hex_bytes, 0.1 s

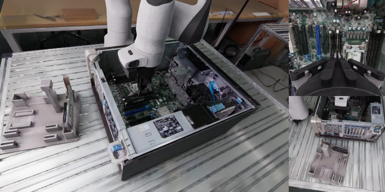R 49 426 390, 0 100 1, -41 -1 91, 3. Camera 492, 11 75 65, 99 -15 0

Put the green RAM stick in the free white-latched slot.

8008007EE800800800FFF
